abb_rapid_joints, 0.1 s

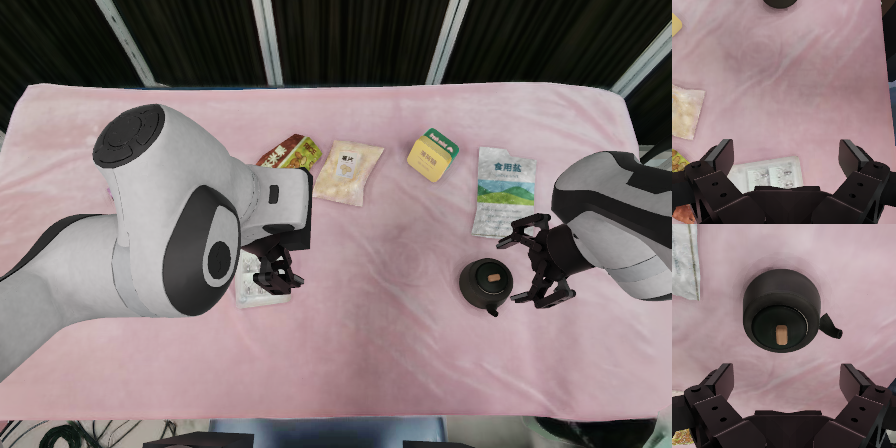R joints 7 -3 -26 -151 30 131 -7, 368 -302 125, -7 44 -90, -99 -17 -1, 85. L joints -18 -26 -4 -156 -30 135 43, 352 51 246, 2 -35 -94, -100 -2 -1, 85. Camera 150 -8 862, 37 1 -93, 4 -100 1
T_ROB_R: MoveAbsJ [6.8,-2.8,-25.7,-150.8,29.9,131.4,-6.8], vmax, fine, tool0;
T_ROB_R: g_MoveTo 84.9;
T_ROB_L: MoveAbsJ [-18.0,-26.2,-4.1,-156.3,-29.8,135.3,42.8], vmax, fine, tool0;
T_ROB_L: g_MoveTo 84.9;

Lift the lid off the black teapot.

T_ROB_R: MoveAbsJ [6.7,5.0,-25.6,-147.4,35.8,130.1,-14.0], vmax, fine, tool0;
T_ROB_L: MoveAbsJ [-22.1,-20.1,-4.1,-154.8,-36.8,140.3,45.4], vmax, fine, tool0;
